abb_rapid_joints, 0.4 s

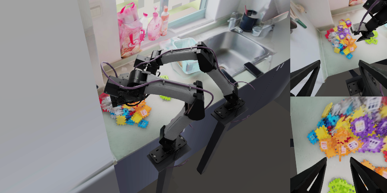R joints 42 132 112 -56 -20 -38, 336 149 96, -7 41 -91, 99 -10 -12, 55. L joints 47 69 79 -82 33 59, 219 329 298, 58 -18 -80, -30 -95 0, 90. Camera -376 655 1093, 52 -38 -76, -58 -81 1
T_ROB_R: MoveAbsJ [41.8,132.3,112.2,-56.3,-20.3,-38.4], vmax, fine, tool0;
T_ROB_R: g_MoveTo 54.8;
T_ROB_L: MoveAbsJ [46.9,69.0,79.2,-82.3,33.3,59.1], vmax, fine, tool0;
T_ROB_L: g_MoveTo 89.6;

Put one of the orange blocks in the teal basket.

T_ROB_R: MoveAbsJ [41.9,133.4,109.1,-52.1,-20.1,-38.0], vmax, fine, tool0;
T_ROB_R: g_MoveTo 56.1;
